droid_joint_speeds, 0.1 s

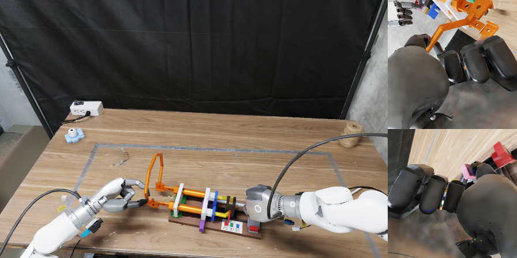R joints -67 -65 -4 -139 -95 46 9, 413 -145 113, 82 -18 -55, -17 -98 7, 8, tips -65 -155 226, -66 -171 228, -31 -138 134, -12 -143 127, 7 -146 125. L joints 70 41 5 -77 -21 -56 -30, 392 201 151, -10 -96 -28, 99 -11 2, 8, tips -47 161 216, -48 179 217, -18 147 127, 0 152 117, 17 159 112. Camera -65 50 836, 75 2 -66, 4 -100 1

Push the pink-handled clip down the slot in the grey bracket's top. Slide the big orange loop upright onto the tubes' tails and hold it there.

[0.00, 0.00, 0.00, 0.00, 0.00, 0.00, 0.00, 1.00, 0.000, 0.000, 0.000, 0.000, 0.000, 0.000, 0.000, 0.000, 0.000, 0.000, 0.000, 0.000, 0.000, 0.000, 0.000, 0.01, -0.03, 0.00, -0.04, 0.06, 0.04, 0.05, 1.00, 0.000, 0.000, 0.000, 0.000, 0.000, 0.000, 0.000, 0.000, 0.000, 0.000, 0.000, 0.000, 0.000, 0.000, 0.000]
